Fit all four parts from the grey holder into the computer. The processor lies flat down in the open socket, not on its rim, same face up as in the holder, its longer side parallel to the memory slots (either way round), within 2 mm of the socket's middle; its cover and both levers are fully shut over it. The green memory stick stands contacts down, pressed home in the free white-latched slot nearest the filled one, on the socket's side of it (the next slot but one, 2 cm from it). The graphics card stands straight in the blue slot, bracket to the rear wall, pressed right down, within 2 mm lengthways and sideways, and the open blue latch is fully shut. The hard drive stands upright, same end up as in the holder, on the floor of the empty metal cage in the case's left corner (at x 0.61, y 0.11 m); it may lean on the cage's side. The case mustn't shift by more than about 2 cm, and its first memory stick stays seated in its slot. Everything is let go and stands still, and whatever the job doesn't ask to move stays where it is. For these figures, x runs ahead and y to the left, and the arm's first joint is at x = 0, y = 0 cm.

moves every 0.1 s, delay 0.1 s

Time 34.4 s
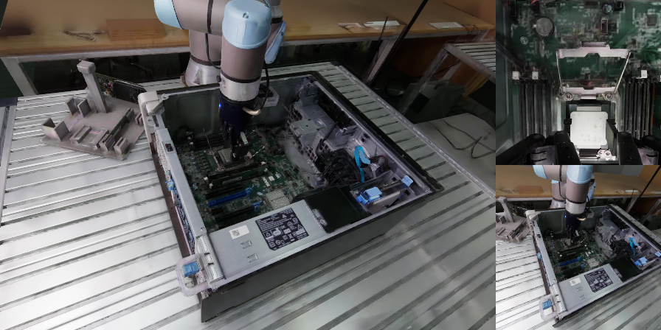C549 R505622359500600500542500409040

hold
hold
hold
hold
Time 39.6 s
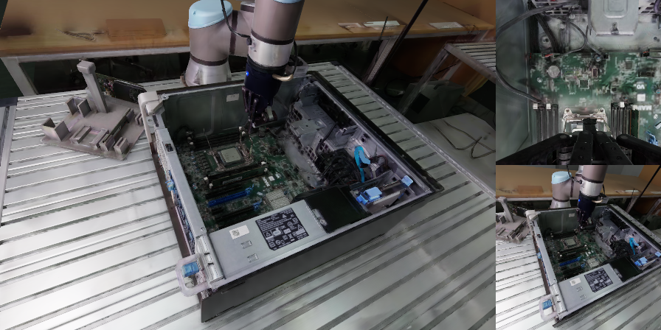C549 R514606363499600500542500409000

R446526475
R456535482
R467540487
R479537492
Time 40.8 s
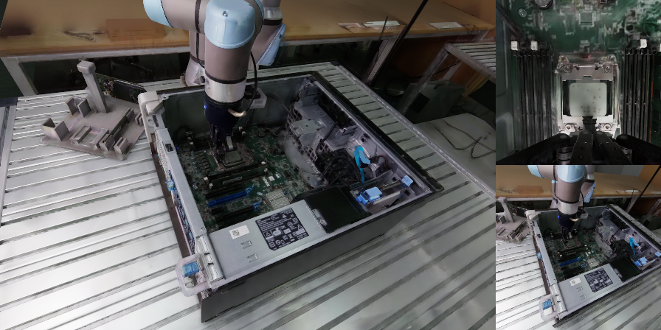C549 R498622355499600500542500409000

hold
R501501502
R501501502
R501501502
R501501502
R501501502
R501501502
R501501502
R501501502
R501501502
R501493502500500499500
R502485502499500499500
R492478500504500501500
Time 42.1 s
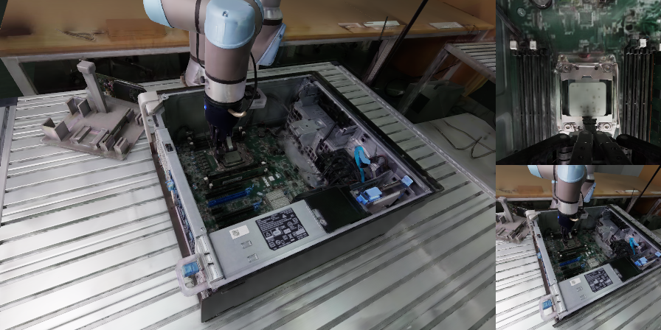C549 R498621355499600499542500409000

R482472496509500504500
R469469489516500508500
R460468484521500510500
R456472494524500511500
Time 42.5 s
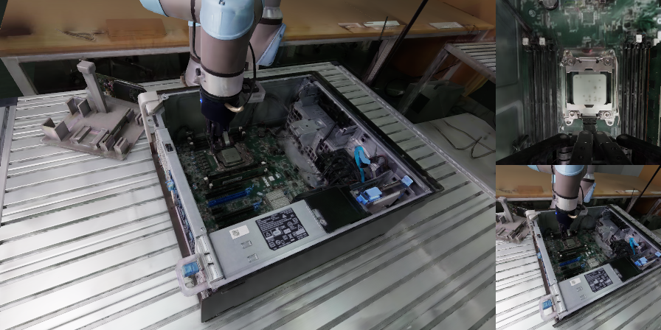C549 R494616354497600506541507409000

R455475506525500511500
R467481522521500510500
R480487535517500508500
R502489533510500505500
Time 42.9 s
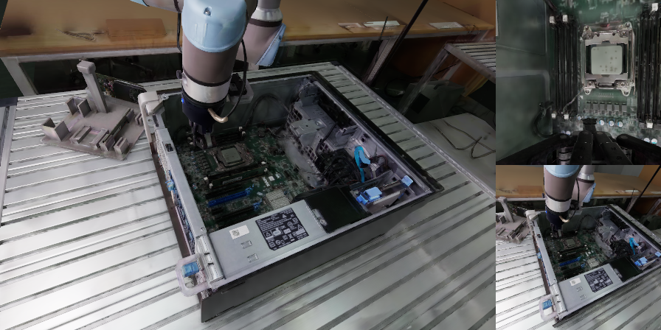C549 R484610355488596525540528413000

R521490528505500503500
R535495525
R543500523
R546510522
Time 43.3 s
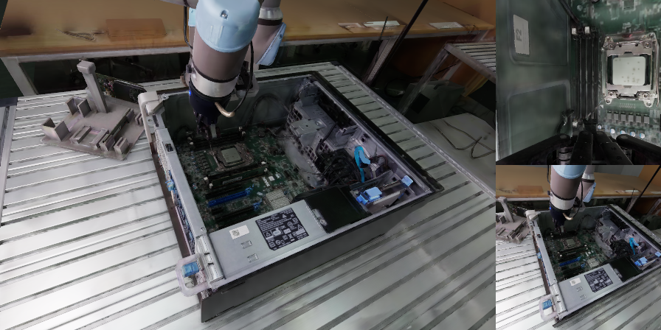C549 R487608362485594531539535415000

R545519522
R539529519
R532536516
R522535511
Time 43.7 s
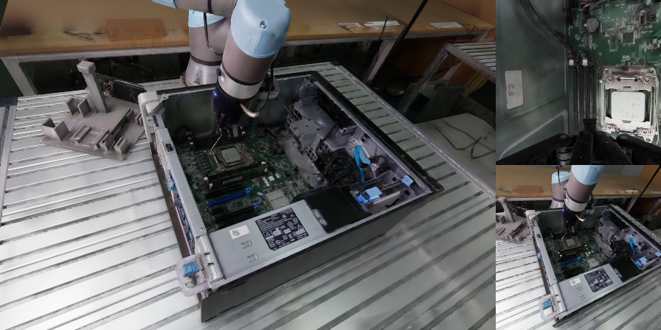C549 R498612367485594531539535415000

R515532508
R508525505
R504519503
R502512501
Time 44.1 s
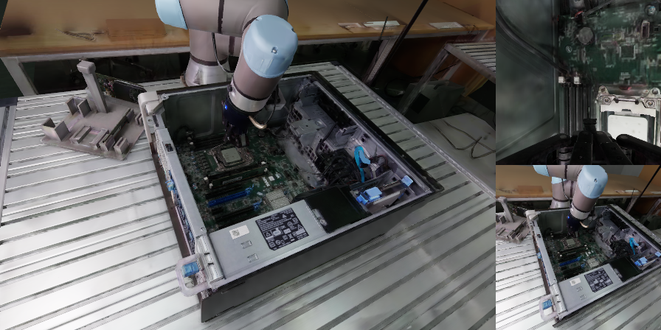C549 R502619369485594531539535415000

R501507501
R501504501
R501502501
hold
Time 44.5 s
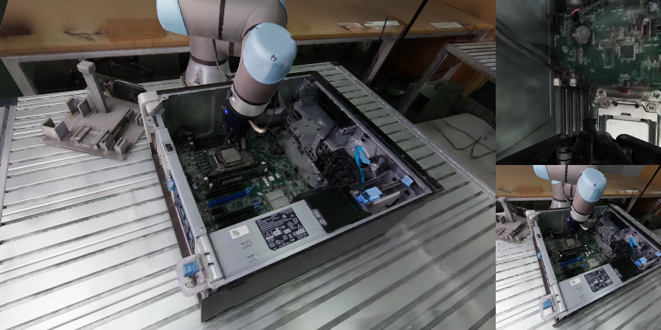C549 R502622369485594531539534415000

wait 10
R501493501
R501485500502500500500
R503476489494500497500
R505468475486500493500
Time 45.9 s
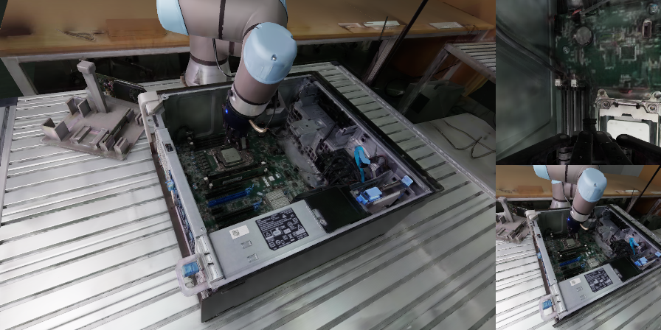C549 R502621369485594531539535415000

R501452475485498492500
R497439478486496492500
R486421489491492494500
R476408498495489496500
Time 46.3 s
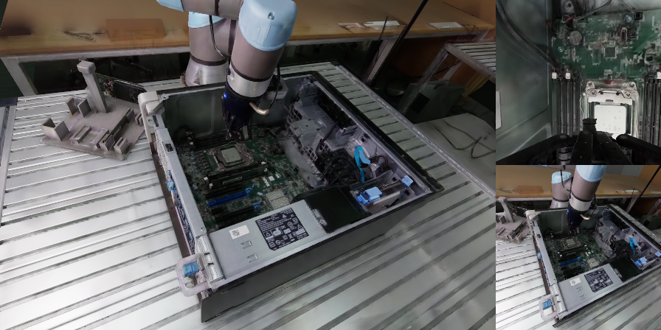C549 R503610363490597521542523412000

R459404506497482496500
R444404511497477495500
R424420516497471494500
R410435519497466493500
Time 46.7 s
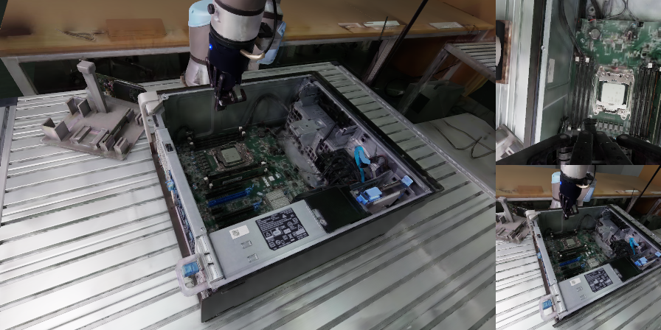C549 R494589363491598516554518418000

R398457521496463493500
R392475522496462492500
R389495523496461492500
R388511523496460492500
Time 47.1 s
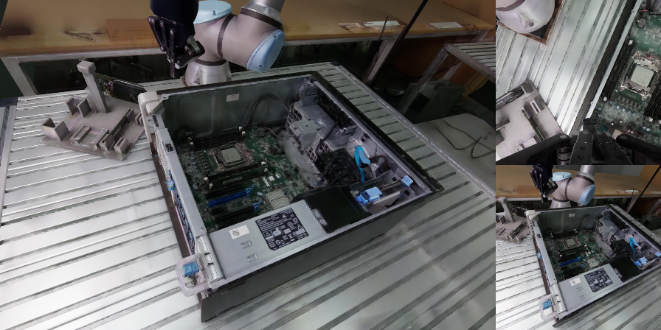C549 R470576368494599511576512437000

R394534522496462492500
R400554521496463492500
R419574518497469493500
R437587514497474495500
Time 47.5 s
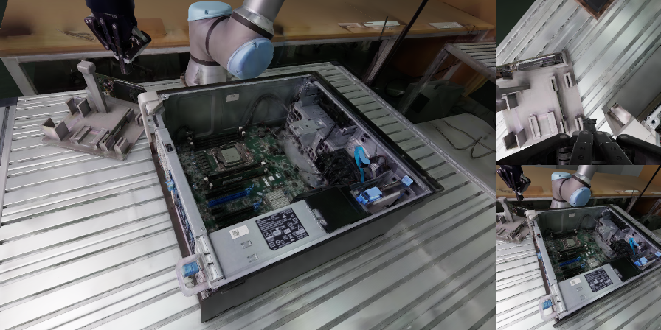C549 R445583372498600506593505463000

R458586510498481496500
R473581507498487497500
R486564505499492498500
R493549504499496499500
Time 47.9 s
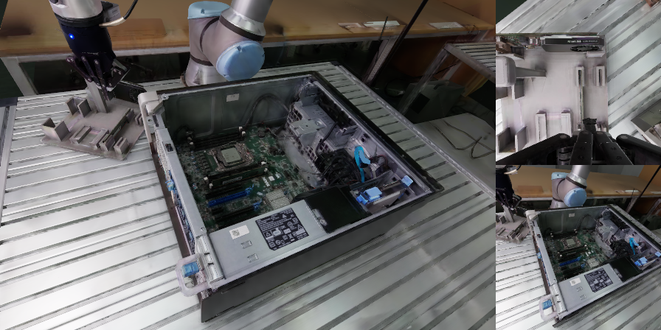C549 R432603375500600504598501480000

R498531503
R500518502
R500509501
R500505500
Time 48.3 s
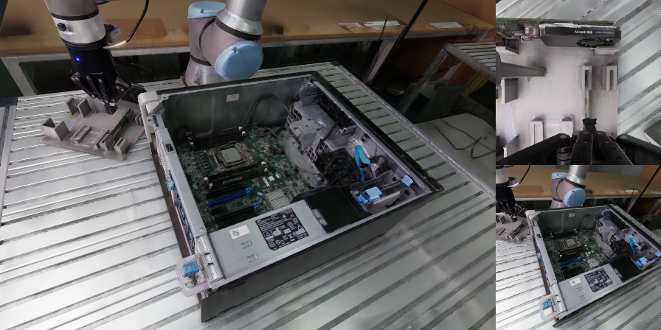C549 R431612376501600504599500483000

R500502500
hold
hold
hold
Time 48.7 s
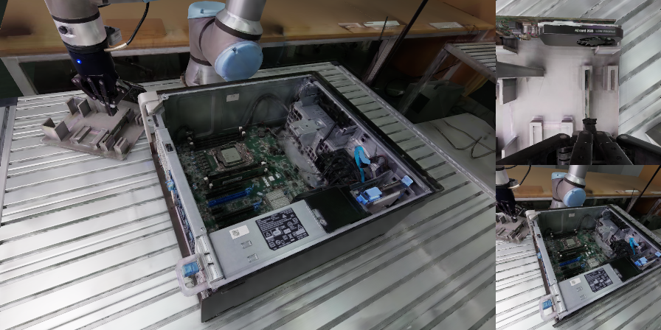C549 R431613376501600504599500483000

hold
R501507501500500500521
R501515501500500500521
R501524501500500500521
R500530502500500500521
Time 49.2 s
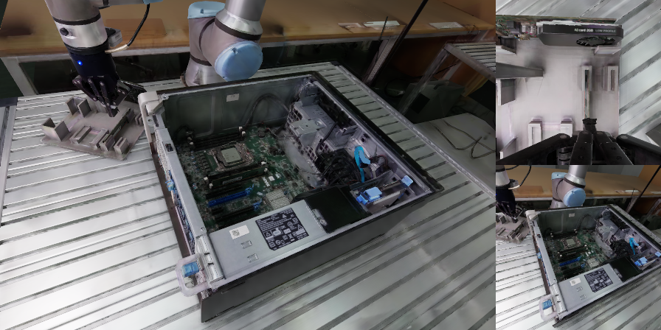C549 R431614376501600504599500483005

R500529501500500500511
R500526501
R500518501
R500511501
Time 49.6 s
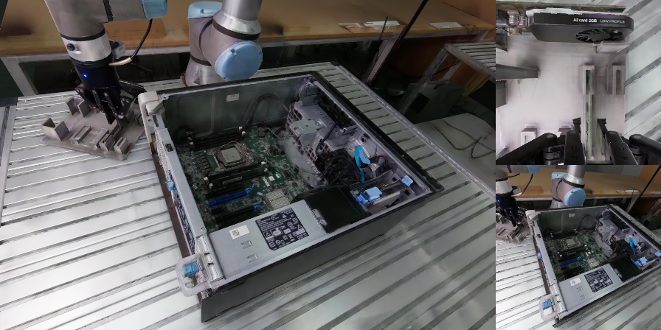C549 R431621376501600504599500483021

R500506500
R500503500
hold
hold
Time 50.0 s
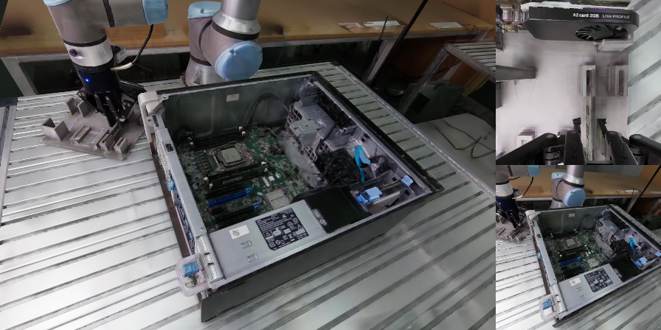C549 R431623376501600504599500483021

hold
hold
hold
R500500500500500500479
R500500500500500500479
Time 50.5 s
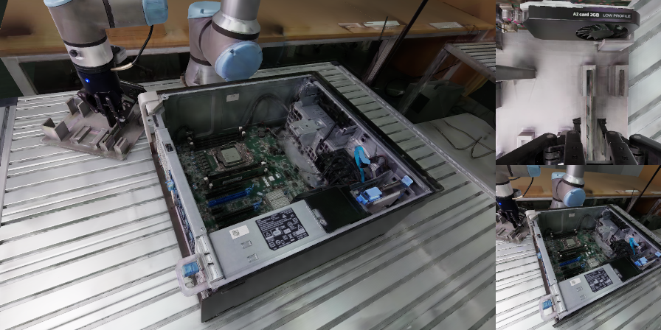C549 R431623376501600504599500483021

R500500500500500500479
hold
R500500500500500500489
hold
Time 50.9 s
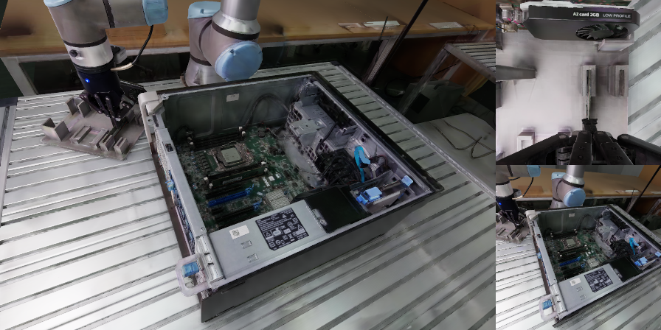C549 R431623376501600504599500483002

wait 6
R500494500
R500488500
R500473500
R498458499
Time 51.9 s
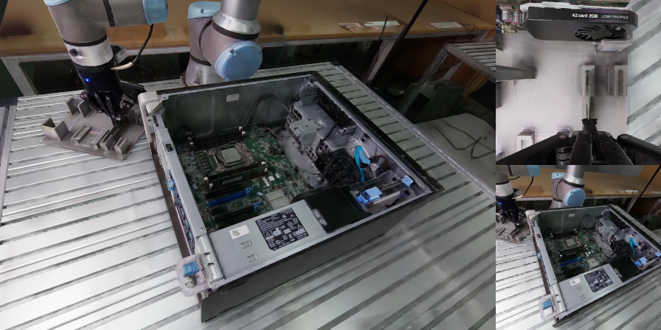C549 R431622376501600504599500483001

R503451504
R509447509
R511455510
R511464511
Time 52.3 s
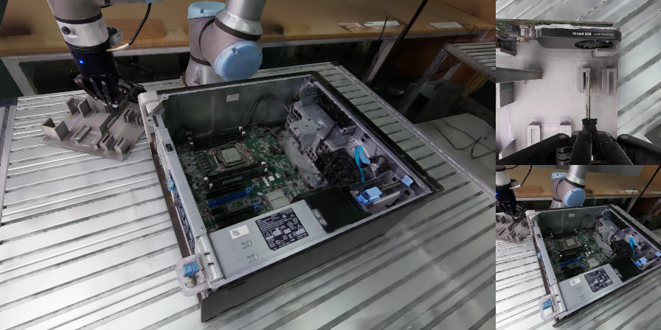C549 R432612377501600504599500483001

R508476508
R505486505
R502492503
R501496501
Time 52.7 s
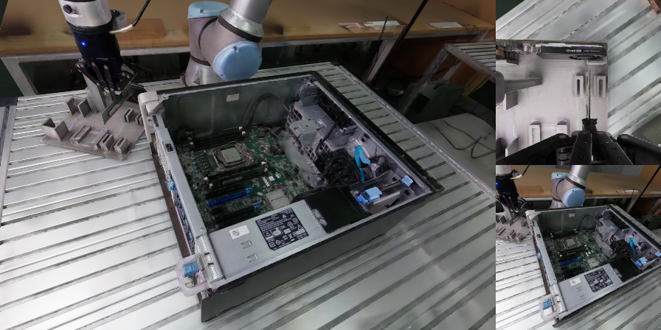C549 R434605379501600504599500483001

R500497500
hold
hold
hold
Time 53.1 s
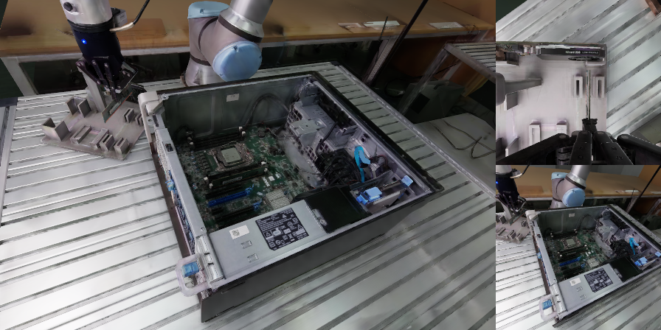C549 R434605379501600504599500483001

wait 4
R502494500
R503487499500501500498
R508466497500504500498
R513447494500506500498
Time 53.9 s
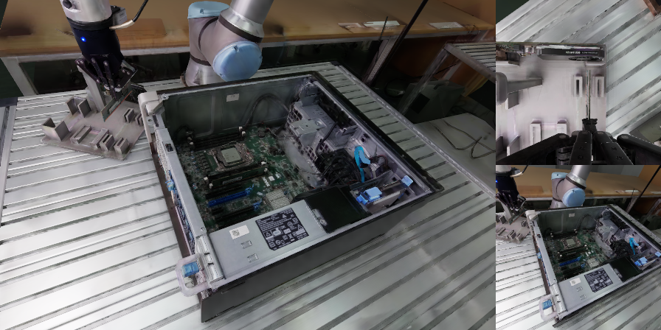C549 R435603379501600504599500483001

R524427489500510501498
R533413485499514501498
R550411478499519501498
R564413472498523501499
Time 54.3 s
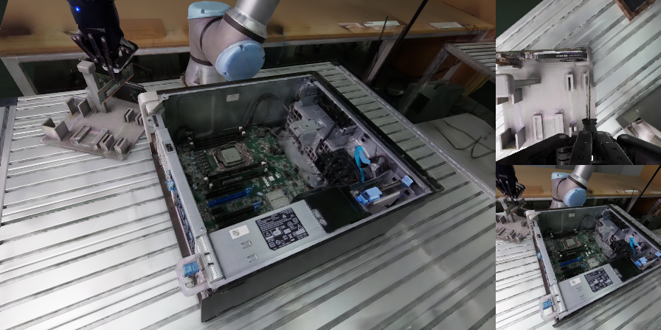C549 R439588376501600503597500475001

R581432465498526501498
R593450460498529502498
R600475456498530502498
R604495455498531502498
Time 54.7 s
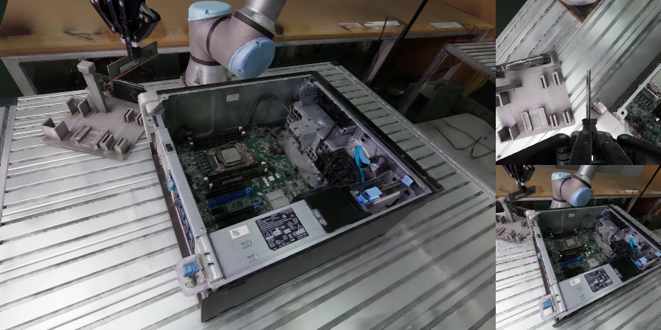C549 R457570368500600502590501456001

R602519456498532502498
R599537457497533502498
R591556461497532502498
R584570465498531501498
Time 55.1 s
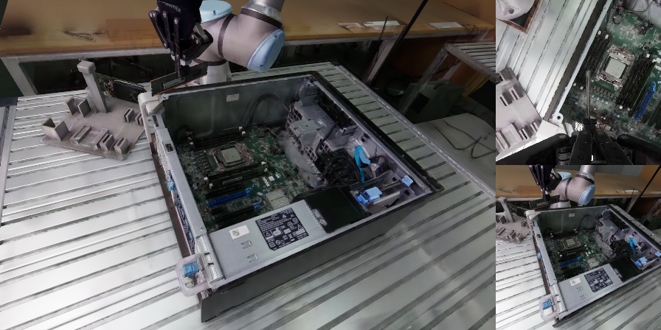C549 R481572357498600500575502434001

R573581469498529501498
R565588473498528501498
R554586479498524501498
R546581483499521501498
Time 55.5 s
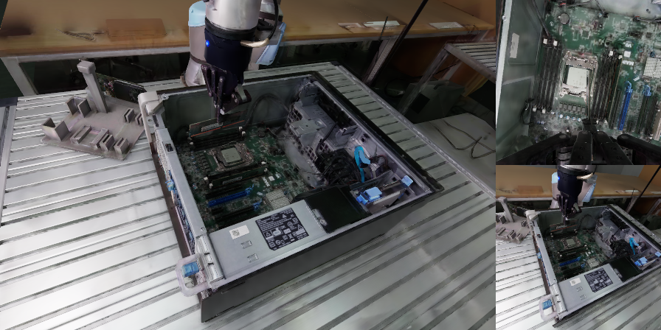C549 R499590348497600499556501417001

R532568489499515501498
R521556494500510501498
R511540497500505500498
R505528500
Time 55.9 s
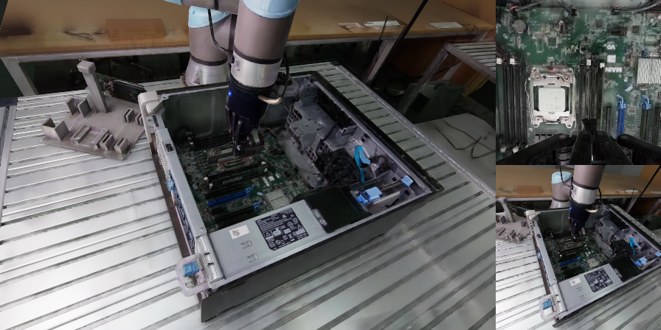C549 R508607344496600498544500410001

R501519501
R500513501
R500509501
R500506501
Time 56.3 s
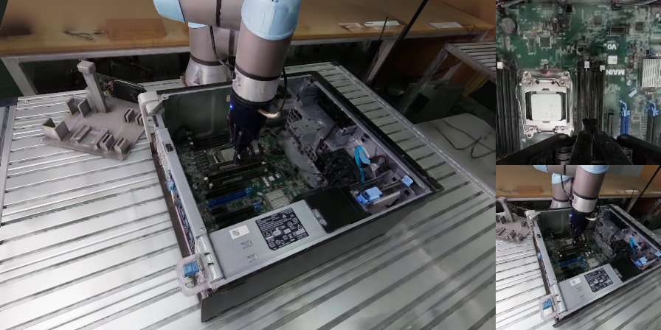C549 R509613344496600498543500410001

R500504501
R500502501
hold
hold
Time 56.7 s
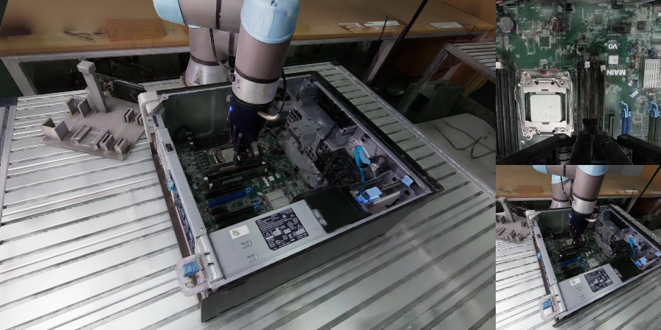C549 R509614345496600499543500410001

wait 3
R500501500
R500501499
R500502499
R500503499
R500504499
R500505500
R500505500
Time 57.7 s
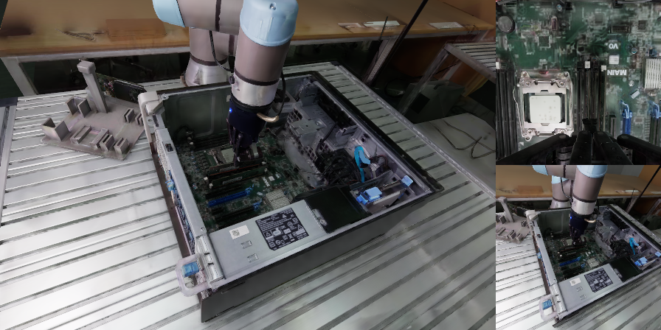C549 R509614344496600499543500410001

R500505500
R500505500501500499498
R500504500501500498498
R500504500502500497498
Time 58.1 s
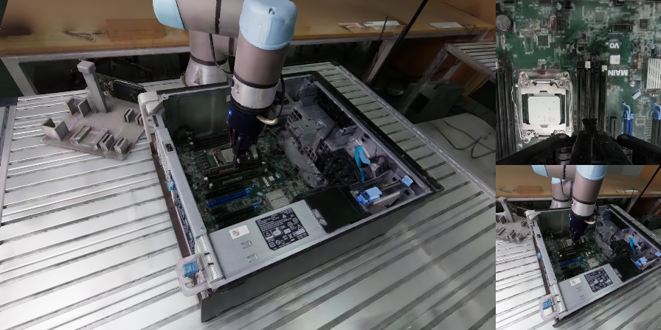C549 R509616344496600499543500410001

R500504500502500496498
R500504501502500496499
R500504500502500496498
R500504500
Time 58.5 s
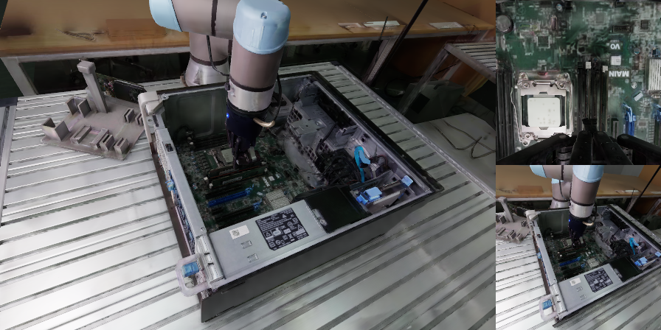C549 R509617345499600500543501410001

R501505500
R500504500
R500502500
hold
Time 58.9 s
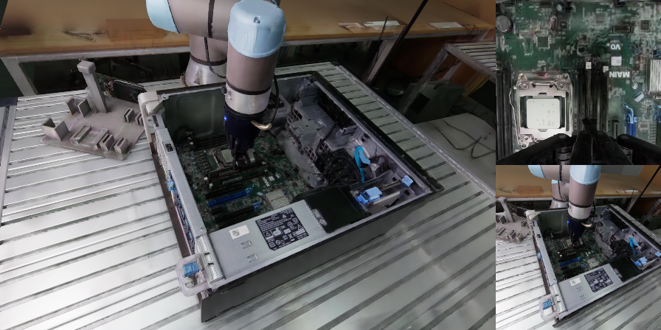C549 R509618345501600501543501410001

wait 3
R500501500
R500502500
R500504499500500499499
R499505499500500498499
R499504499
R499502499
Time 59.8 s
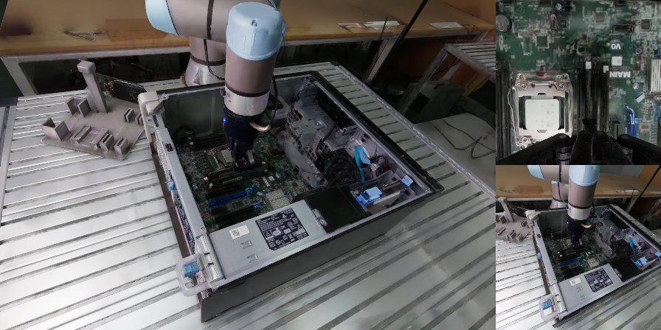C549 R508619344502600501543500410001

R500500500
hold
R500499500
R500498501
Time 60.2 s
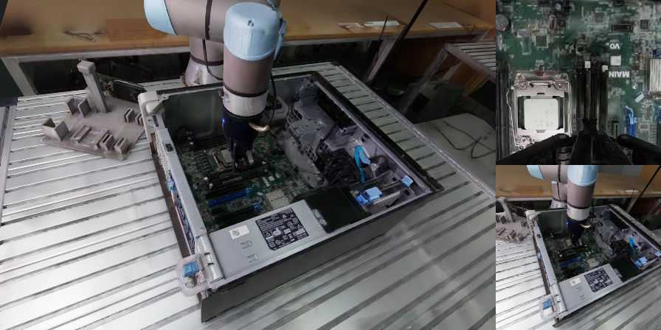C549 R508619344503600501543500410001

R500497501
R500497501
R500497500
R500498500
hold
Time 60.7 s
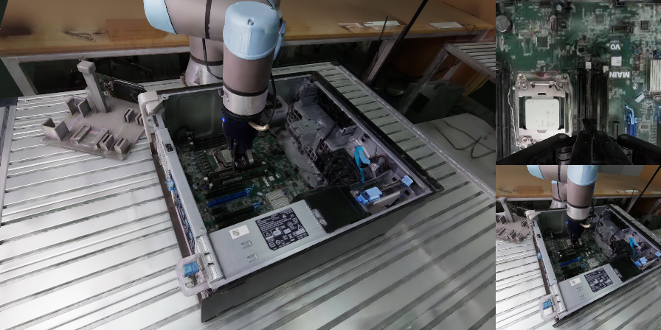C549 R509618345503600501543500410001

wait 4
R500499500
R500498499
R500497499
R500497499
hold
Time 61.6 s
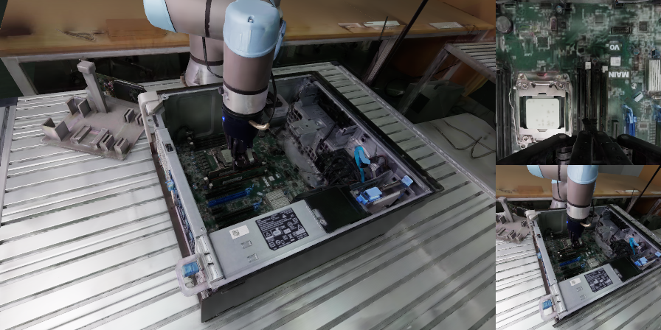C549 R508618344503600501543500410001

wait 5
R500501500
R499501500
R499502500
R499503500
R499504500
R500504500
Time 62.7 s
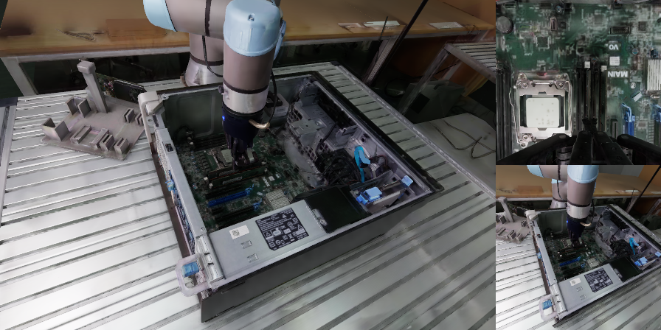C549 R508617344503600501543500410001

R500504500
R500504500
R500503500
R500502500
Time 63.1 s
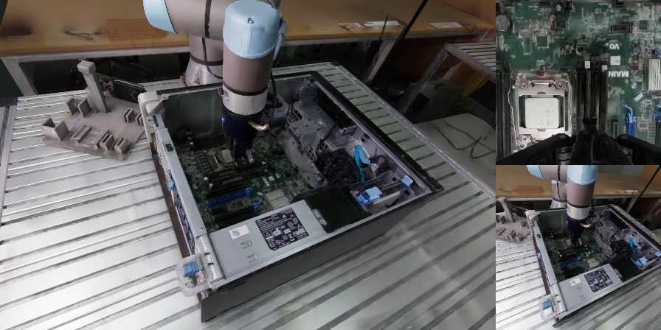C549 R508618344503600501543500410001

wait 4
R500501500
R500501500
R500502500
hold
hold
R500502500
hold
hold
